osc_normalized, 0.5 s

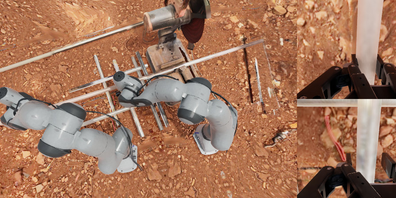R 387 218 76, 0 0 -100, -17 99 0, 49. L 360 809 164, -1 5 -100, 99 16 0, 28. Camera -36 133 1264, 29 -6 -96, -19 -98 0

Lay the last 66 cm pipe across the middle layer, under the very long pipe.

[0.000, 0.000, 0.183, 0.000, 0.000, 0.000, -0.15, -0.007, 0.004, -0.063, 0.000, 0.000, 0.000, 1.00]
